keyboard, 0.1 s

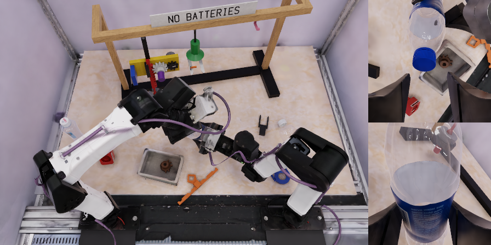R 16 843 435, -85 6 52, 43 -48 76, 56. L -43 721 381, 36 87 33, 40 18 -90, 49. Camera 960, -3 87 49, 100 4 0

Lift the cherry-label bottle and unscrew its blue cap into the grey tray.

R> x41 L> d1 f2 w1 x1
